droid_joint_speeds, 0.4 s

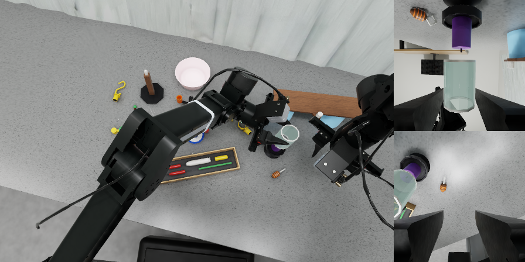R joints -8 110 85 -75 -8 -149, 318 -277 167, -19 16 -97, -64 -77 0, 40. L joints -35 149 110 -2 66 40, 386 -204 135, -27 -93 -26, 96 -28 -2, 47. Camera 133 12 743, 36 2 -93, 11 -99 2

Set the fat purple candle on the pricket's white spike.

[0.00, 0.00, 0.00, 0.00, 0.00, 0.00, 0.51, 0.00, 0.00, 0.00, 0.00, 0.00, 0.00, 0.67]
